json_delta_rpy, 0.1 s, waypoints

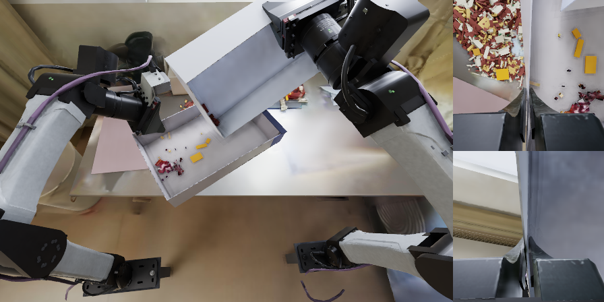R 402 -116 504, 96 27 8, 15 -22 -96, 4. L 352 155 239, 27 -63 -72, -88 -47 9, 4. Camera -1 2 719, 48 -4 -88, -9 -100 -1

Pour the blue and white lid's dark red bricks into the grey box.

{"right": {"position": {"x": -23.6, "y": -38.0, "z": 40.0}, "rotation": {"roll": 12.7, "pitch": -13.8, "yaw": -2.2}, "grip": 0.00}, "left": {"position": {"x": 1.5, "y": -5.2, "z": -2.5}, "rotation": {"roll": -0.9, "pitch": 1.4, "yaw": -0.8}, "grip": 0.00}}
